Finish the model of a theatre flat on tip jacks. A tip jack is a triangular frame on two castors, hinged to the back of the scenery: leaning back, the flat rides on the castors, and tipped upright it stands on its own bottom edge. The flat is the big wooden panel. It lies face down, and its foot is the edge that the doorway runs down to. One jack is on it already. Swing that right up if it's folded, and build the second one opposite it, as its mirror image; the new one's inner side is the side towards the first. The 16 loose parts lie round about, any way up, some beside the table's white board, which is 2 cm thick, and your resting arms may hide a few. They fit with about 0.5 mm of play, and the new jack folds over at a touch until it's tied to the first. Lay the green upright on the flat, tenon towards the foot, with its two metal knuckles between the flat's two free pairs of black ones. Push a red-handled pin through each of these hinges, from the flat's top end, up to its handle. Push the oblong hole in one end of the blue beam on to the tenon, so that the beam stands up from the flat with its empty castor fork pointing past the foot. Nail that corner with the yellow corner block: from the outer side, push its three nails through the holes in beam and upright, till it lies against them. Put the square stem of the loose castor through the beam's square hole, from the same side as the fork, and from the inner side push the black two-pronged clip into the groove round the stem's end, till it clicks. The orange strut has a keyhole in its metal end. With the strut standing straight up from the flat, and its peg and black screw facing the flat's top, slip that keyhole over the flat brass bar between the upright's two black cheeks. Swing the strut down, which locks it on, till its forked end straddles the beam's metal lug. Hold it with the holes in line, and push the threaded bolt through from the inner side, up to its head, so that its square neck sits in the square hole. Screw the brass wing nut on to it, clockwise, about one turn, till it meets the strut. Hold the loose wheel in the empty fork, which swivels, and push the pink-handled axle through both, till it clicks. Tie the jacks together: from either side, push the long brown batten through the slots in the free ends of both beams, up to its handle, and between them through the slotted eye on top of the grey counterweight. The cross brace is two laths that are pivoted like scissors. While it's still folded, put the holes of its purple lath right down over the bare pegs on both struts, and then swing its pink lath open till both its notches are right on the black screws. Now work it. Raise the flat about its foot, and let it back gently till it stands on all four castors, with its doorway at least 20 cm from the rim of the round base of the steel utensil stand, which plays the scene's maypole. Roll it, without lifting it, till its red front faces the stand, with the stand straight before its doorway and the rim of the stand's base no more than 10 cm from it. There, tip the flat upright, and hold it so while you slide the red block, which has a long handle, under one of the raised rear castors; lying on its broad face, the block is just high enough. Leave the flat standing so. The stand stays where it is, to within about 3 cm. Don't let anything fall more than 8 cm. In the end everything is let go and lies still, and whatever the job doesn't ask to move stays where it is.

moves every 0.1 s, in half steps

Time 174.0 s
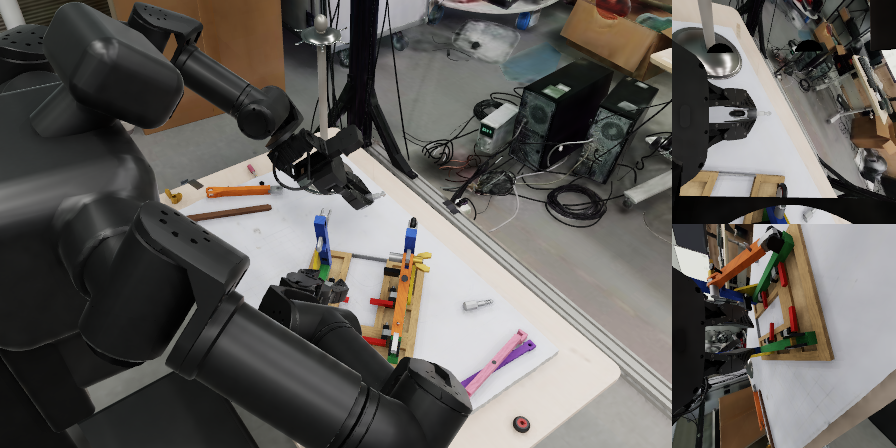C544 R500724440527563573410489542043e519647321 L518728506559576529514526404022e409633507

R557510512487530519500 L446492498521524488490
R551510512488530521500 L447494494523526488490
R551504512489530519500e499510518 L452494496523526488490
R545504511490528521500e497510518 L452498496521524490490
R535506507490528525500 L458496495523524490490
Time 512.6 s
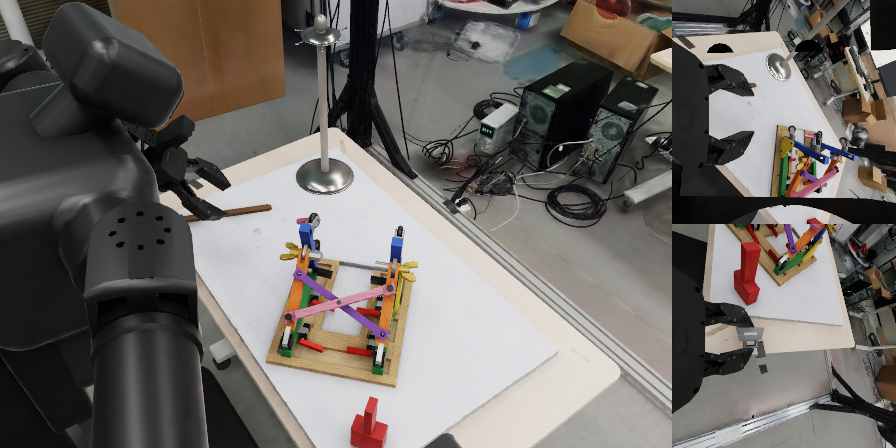C544 R534736341531585543555521419044e481614268 L444709481564575515501519402071e322633461

L428536526493492490500
L432534527493492490500
L434532527493492490500
L438530527495492488500
L438530527495492488500
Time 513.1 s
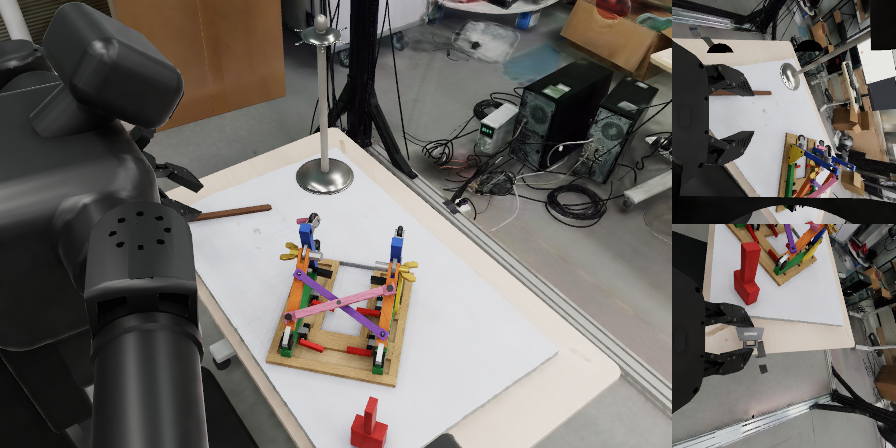C544 R534736341531585543555521419044e481614268 L427716489572567516511512401071e317626445

L434532527493492488500
L438530529493492488500
L440528531495492488500
L442526530495492486500
L446526528495492488500
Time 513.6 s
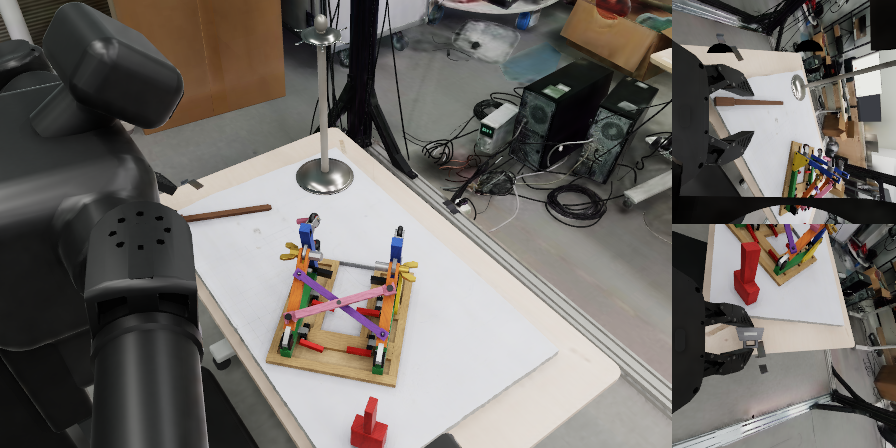C544 R534736341531585543555521419044e481614268 L411722496578560517518505402071e317630439

L467518519497494492500
L477514514498496494500
L477510514497498492500
L475512514498498494500
L481510511500496494500
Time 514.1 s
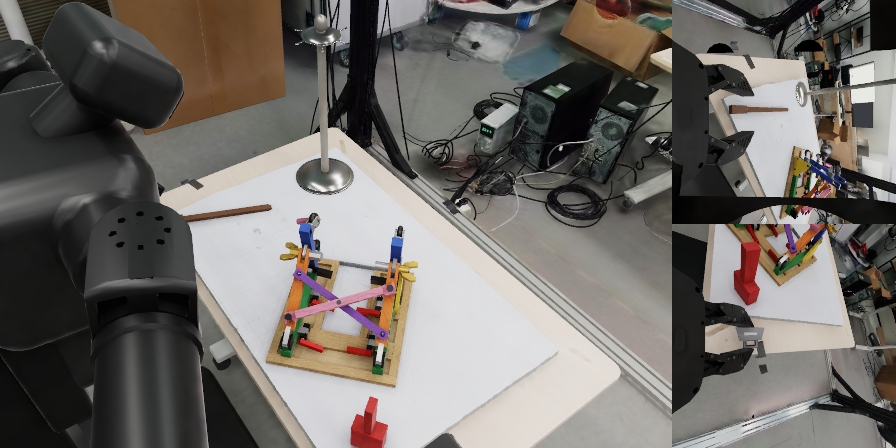C544 R534736341531585543555521419044e481614268 L404726500581556519521502402071e318635438

L486506507500498494500
L488506505e502508506
L492504507500498496500
L494504504
L494506502498500496500
